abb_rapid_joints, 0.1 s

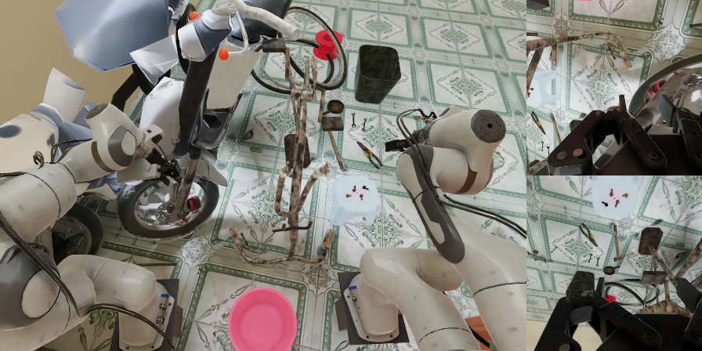R joints -5 -63 -6 -160 -3 127 -10, 351 -453 697, 50 -1 -87, 0 100 -2, 88. L joints -14 -29 9 -153 -20 121 9, 351 289 543, -7 -35 -93, 8 93 -35, 46. Camera -183 11 1424, 53 -3 -85, -4 -100 1
T_ROB_R: MoveAbsJ [-5.1,-63.4,-5.8,-160.4,-2.7,127.3,-9.9], vmax, fine, tool0;
T_ROB_R: g_MoveTo 87.6;
T_ROB_L: MoveAbsJ [-13.9,-28.7,9.0,-153.4,-20.4,121.3,9.1], vmax, fine, tool0;
T_ROB_L: g_MoveTo 45.7;

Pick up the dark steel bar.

T_ROB_L: MoveAbsJ [-17.7,-24.8,7.3,-157.1,-25.8,130.3,9.3], vmax, fine, tool0;
T_ROB_L: g_MoveTo 40.5;
